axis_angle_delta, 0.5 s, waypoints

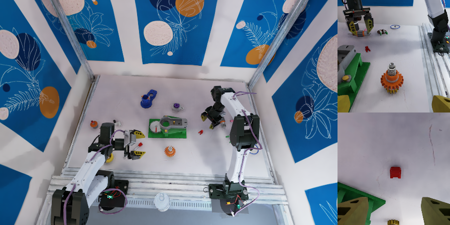R 363 -218 87, -15 23 -96, -78 -62 -3, 50. L 170 138 176, 13 -96 -23, -99 -14 -1, 77. Camera -165 18 991, 55 0 -84, 4 -100 3

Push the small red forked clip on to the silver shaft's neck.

right position: -0.7 0.5 -1.3; rotation: 0.61 0.78 0.13 4.4; gripper: 4.9
left position: 0.0 0.0 0.0; rotation: -0.65 -0.18 -0.74 0.1; gripper: 7.8
